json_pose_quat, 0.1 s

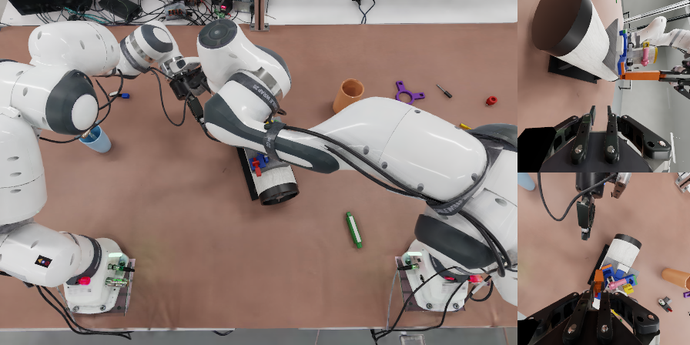R 333 64 289, 5 -6 -100, 68 -73 8, 13. L 403 187 158, -79 -47 -39, -34 -20 92, 25. Camera -87 14 1038, 35 0 -94, -1 -100 0
{"right": {"position": [0.333, 0.064, 0.289], "rotation": [0.036, 0.930, 0.365, 0.014], "gripper": 0.013}, "left": {"position": [0.403, 0.187, 0.158], "rotation": [0.479, 0.725, -0.414, -0.271], "gripper": 0.025}}

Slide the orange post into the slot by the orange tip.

{"right": {"position": [0.331, 0.062, 0.290], "rotation": [0.033, 0.930, 0.366, 0.011], "gripper": 0.000}}
